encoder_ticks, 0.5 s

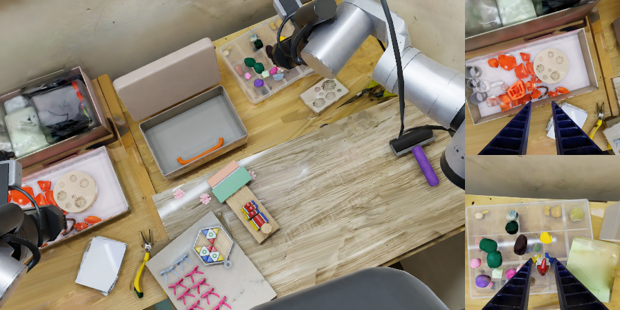R joints -63 -44 57 -62 -61 55 -66, 556 -235 23, 43 7 -90, 17 -99 0, 32. L joints -36 86 -42 -122 66 63 47, 367 303 112, 34 -6 -94, -17 -99 0, 30. Camera 181 19 957, 21 -7 -97, -32 -95 0
1336,1545,2697,1338,1349,2674,1294,32,1634,3027,1572,659,2797,2767,2586,30

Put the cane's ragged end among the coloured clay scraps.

1338,1549,2698,1345,1351,2670,1292,44,1634,3027,1572,659,2797,2767,2586,30
